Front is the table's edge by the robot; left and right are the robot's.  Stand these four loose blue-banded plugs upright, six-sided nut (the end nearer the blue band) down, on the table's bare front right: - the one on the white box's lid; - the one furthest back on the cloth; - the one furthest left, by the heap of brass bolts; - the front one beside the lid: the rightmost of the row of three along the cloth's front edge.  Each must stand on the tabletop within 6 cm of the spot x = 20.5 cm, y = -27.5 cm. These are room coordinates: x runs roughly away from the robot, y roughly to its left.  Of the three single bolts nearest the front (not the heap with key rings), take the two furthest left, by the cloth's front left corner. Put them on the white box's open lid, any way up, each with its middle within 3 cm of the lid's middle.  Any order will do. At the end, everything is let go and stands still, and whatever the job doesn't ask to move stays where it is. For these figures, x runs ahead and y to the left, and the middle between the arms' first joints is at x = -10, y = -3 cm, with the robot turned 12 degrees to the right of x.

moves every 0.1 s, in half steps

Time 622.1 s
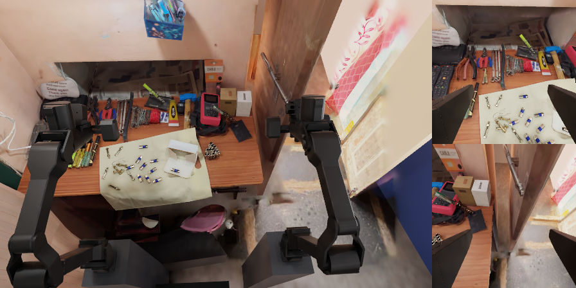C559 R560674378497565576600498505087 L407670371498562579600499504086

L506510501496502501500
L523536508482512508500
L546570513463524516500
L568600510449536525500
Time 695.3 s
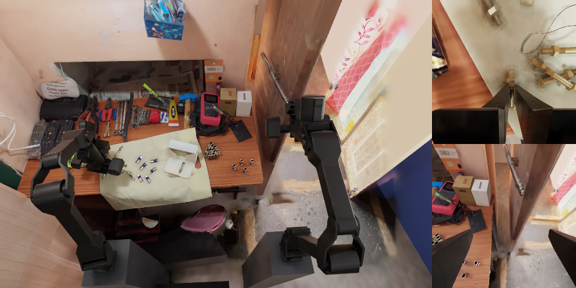C559 R560674378497565576600498505086 L391741362500600500598500482004

L500480500
L500474500
L502472500500494500500
L504476501500488500500
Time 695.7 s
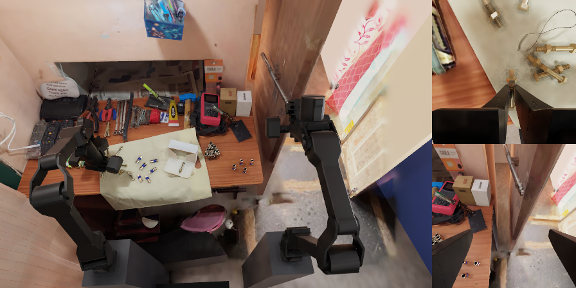C559 R560674378497565576600498505086 L392736362500600500599500484004

L504478501500484500500
L504478501500484500500
L502486500500492500500
L500496502
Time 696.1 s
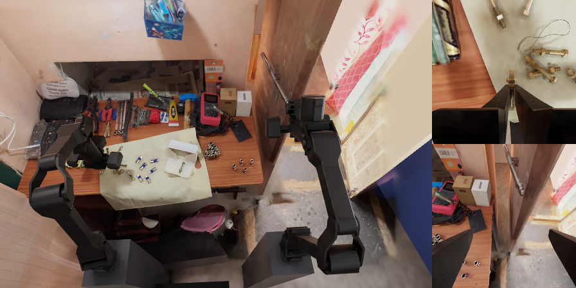C559 R560674378497565576600498505086 L392733362500600499600500493004

L500498502
hold
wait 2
L509498506
L534494521500504498500
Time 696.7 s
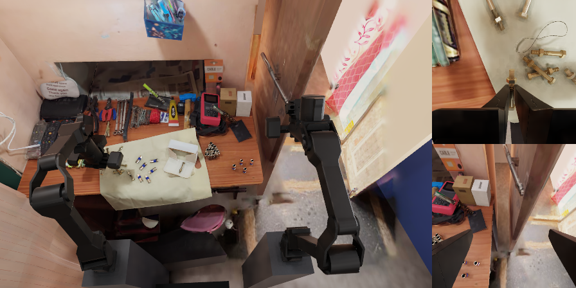C559 R560674378497565576600498505086 L394732363500600500600500492004

L569486537500508500500
L604482546500510500500
L633476546500512500500
L654476537500514498500
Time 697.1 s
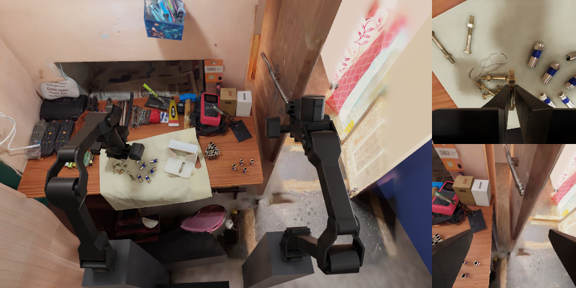C559 R560674378497565576600498505086 L416729372500600500599500484004

L669476524500516498500
L673478507500516500500
L665478490500514500500
L641482479500512500500
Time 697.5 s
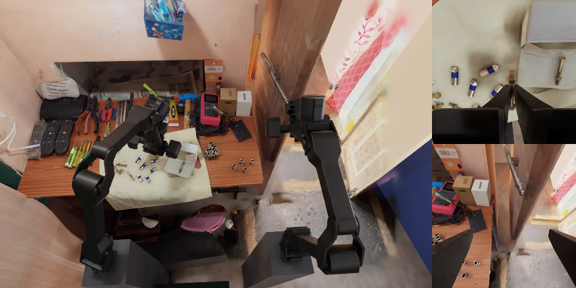C559 R560674378497565576600498505086 L449725372500600500596500473004

L607488476500508500500
L564494483
L524498494
hold
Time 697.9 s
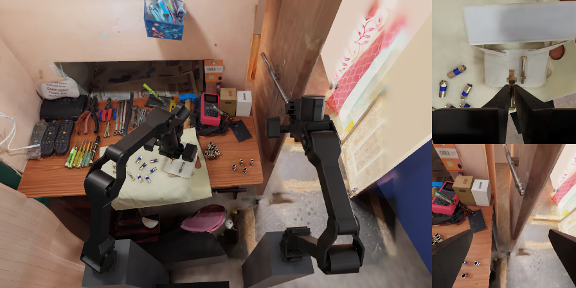C559 R560674378497565576600498505086 L461724369500600500596500471004

hold
hold
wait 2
L500512500
L500524500
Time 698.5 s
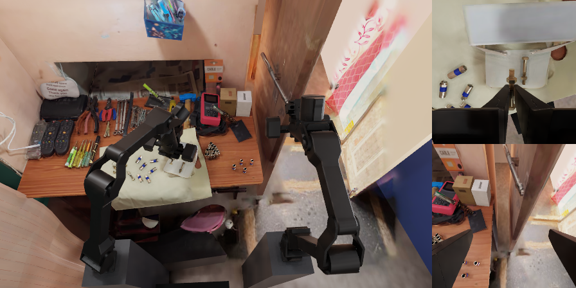C559 R560674378497565576600498505086 L461725369500600500596500471004

L500530500
L502530500
L502530500
L500530500
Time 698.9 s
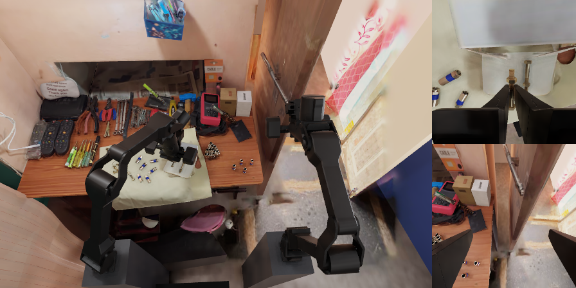C559 R560674378497565576600498505086 L461731369500600500596500471004

L500530500
L500528502
L500528500
L498526500
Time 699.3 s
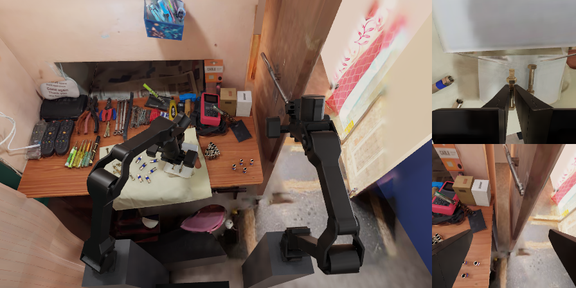C559 R560674378497565576600498505086 L461736369500600500596500471004

L500520500
L500516500
L500512500
L498510500
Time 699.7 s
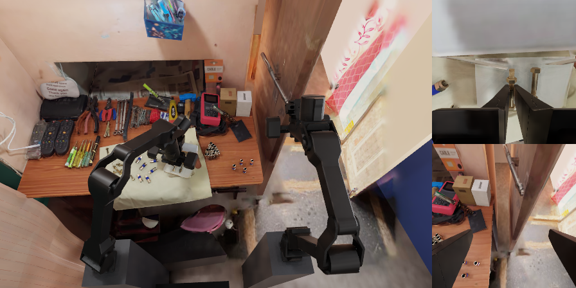C559 R560674378497565576600498505086 L461739369500600500596500471004

L498504500498502500520
L498500500500500500520
L500502500500500500512
hold
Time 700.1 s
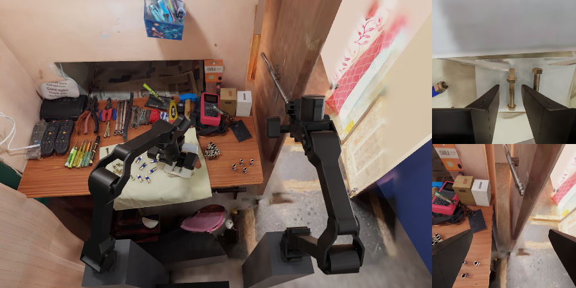C559 R560674378497565576600498505086 L460740369500600500596500471024

hold
hold
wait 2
L500494500
L498490500
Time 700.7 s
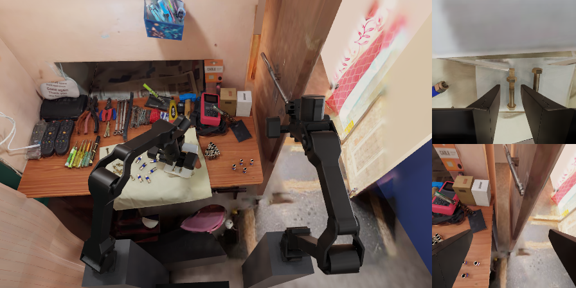C559 R560674378497565576600498505086 L460739369500600500596500471023

L500482498
L500476498
L500472500
L500472500
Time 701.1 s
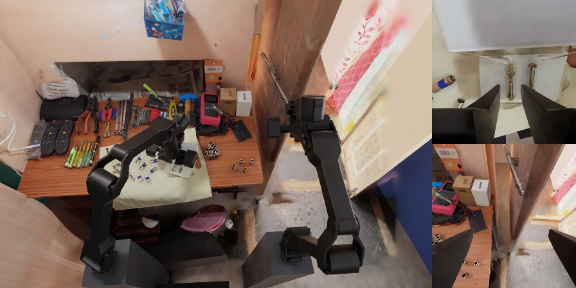C559 R560674378497565576600498505086 L460735369500600500596500470023

L500472500500500500540
L500472500500500500540
L500472500500500500540
L498474500500500500528
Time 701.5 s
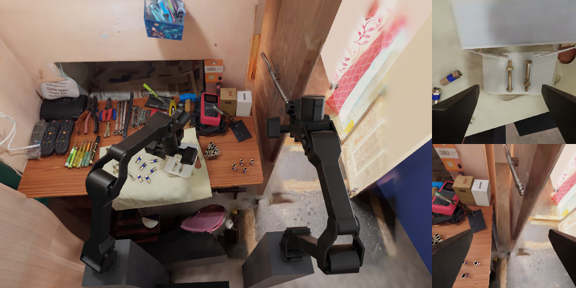C559 R560674378497565576600498505086 L461729369500600500596500470077

L498474500500500500514
L498472500
L500472498
L500472500
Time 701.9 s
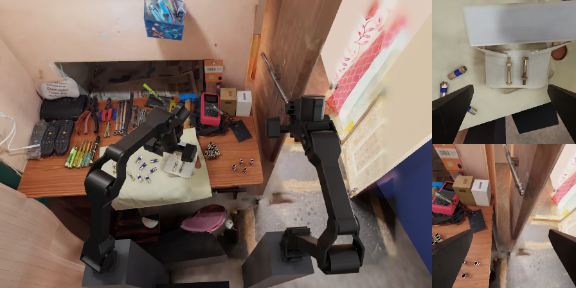C559 R560674378497565576600498505086 L461724369500600500596500470085

L500484500
L500494500
hold
hold
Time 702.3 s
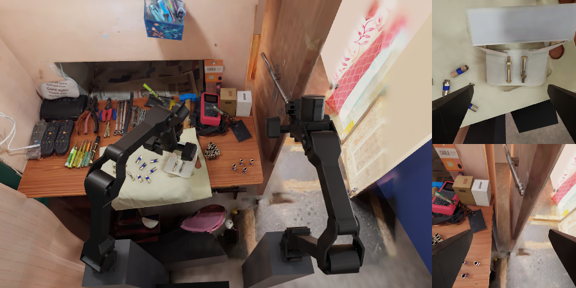C559 R560674378497565576600498505086 L461722369500600500596500470085

hold
hold
hold
hold
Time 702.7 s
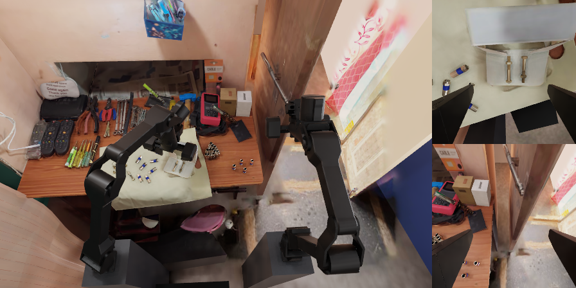C559 R560674378497565576600498505086 L460722369500600500596500470085

hold
hold
hold
hold
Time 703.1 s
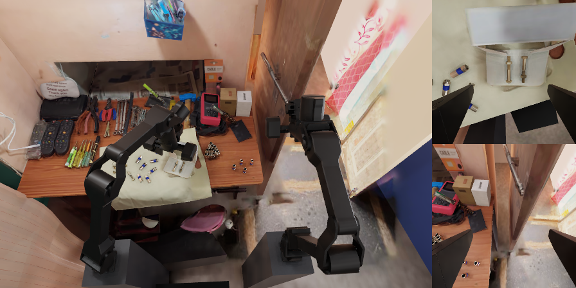C559 R560674378497565576600498505086 L460722369500600500596500470085

hold
hold
hold
hold
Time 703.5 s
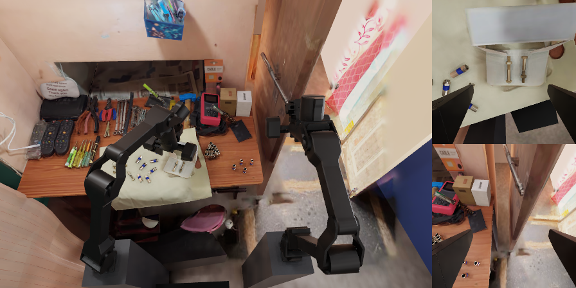C559 R560674378497565576600498505086 L460722369500600500596500470085

done
